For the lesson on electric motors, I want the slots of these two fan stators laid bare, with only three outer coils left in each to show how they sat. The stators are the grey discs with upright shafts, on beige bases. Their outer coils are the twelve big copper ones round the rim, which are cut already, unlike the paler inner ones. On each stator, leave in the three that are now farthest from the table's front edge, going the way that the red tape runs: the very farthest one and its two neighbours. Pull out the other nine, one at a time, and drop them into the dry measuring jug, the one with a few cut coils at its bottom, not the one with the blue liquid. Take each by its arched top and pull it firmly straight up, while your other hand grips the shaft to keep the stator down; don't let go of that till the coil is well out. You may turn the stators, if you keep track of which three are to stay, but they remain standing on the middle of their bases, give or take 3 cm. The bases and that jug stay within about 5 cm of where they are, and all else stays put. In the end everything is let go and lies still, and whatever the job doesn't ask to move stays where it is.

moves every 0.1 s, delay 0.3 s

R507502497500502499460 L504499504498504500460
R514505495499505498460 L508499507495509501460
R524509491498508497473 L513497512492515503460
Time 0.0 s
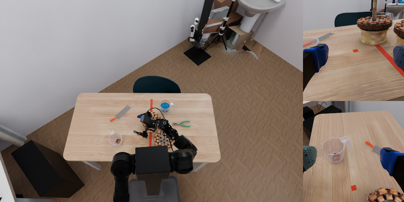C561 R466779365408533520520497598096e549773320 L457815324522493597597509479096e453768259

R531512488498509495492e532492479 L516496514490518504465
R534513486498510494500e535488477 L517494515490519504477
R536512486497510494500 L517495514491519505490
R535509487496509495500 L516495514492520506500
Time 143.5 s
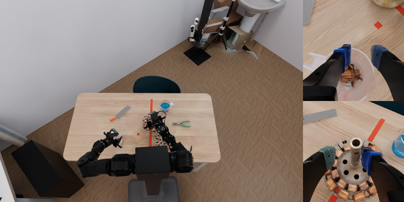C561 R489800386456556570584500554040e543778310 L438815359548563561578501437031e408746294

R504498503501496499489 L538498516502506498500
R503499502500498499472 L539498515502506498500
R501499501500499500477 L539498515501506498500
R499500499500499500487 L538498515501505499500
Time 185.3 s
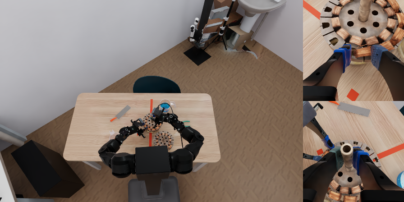C561 R490800388427557537544498590014e558761330 L480821378564556552562501422031e427765314

R505509497499501497490 L501502498500500501470
R505508497498500497490 L501502496500501500470
R505508497498500497490 L499501500501499501482
R505508497499500497490 L499500501501499501483
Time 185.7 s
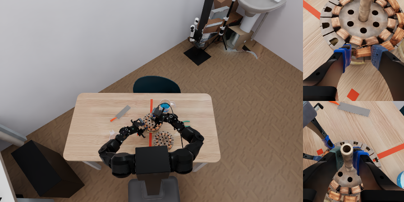C561 R490800388427557538544498590014e558761330 L481821377565557550561500421019e427765314

R505509497498500497490 L500496502501499499483
R506509497498500497490 L501492504502499498490
R507511496498500496490 L503487507503498495490
R507512496498500495490 L506483509504499493490
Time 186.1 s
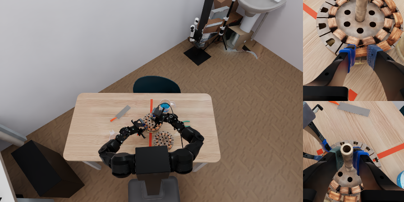C561 R490800388427557538544498590014e558761330 L481821377565557551561501421019e427765314

R507513495498500495490 L508481510505499492490
R508514495498500494490 L507482509504499492490
R508514495498500494490 L507479509504499492490
R508514496498500495490 L507477508504499492490
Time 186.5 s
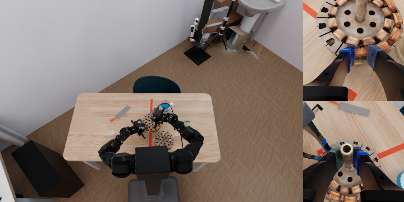C561 R490800388427557537544498590014e558761330 L481821377565556551561501421019e427765313

R508514496497500495490 L507474508505499493490
R507514496497500495490 L507473509505499492490
R507513496498500494490 L505478507503499495490
R508514495498500494490 L500490503
